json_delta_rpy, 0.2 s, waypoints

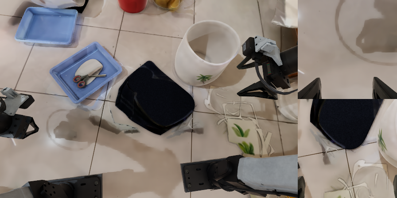R 263 -312 265, 4 46 -89, 91 -38 -15, 98. L 208 379 113, -3 -3 -100, -26 -97 3, 57. Camera 115 -1 621, 30 -9 -95, -11 -99 6

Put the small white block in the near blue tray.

{"right": {"rotation": {"roll": 0.0, "pitch": 0.1, "yaw": 0.0}, "grip": 1.00}, "left": {"position": {"x": -38.2, "y": 27.7, "z": 7.9}, "rotation": {"roll": 1.4, "pitch": -0.8, "yaw": 4.5}, "grip": 0.63}}
